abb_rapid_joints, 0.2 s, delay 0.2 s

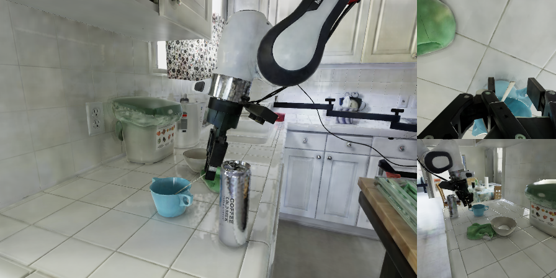R joints 9 13 4 -135 4 160 -13, 552 130 99, 19 8 -98, -37 93 0, 40. Camera 405 607 301, 29 -93 -24, -95 -31 2
MoveAbsJ [9.0,13.0,4.0,-134.8,4.3,160.5,-12.9], vmax, fine, tool0;
g_MoveTo 40.1;

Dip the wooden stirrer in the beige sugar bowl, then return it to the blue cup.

MoveAbsJ [9.0,12.8,3.8,-134.8,3.9,160.4,-12.9], vmax, fine, tool0;
g_MoveTo 39.7;
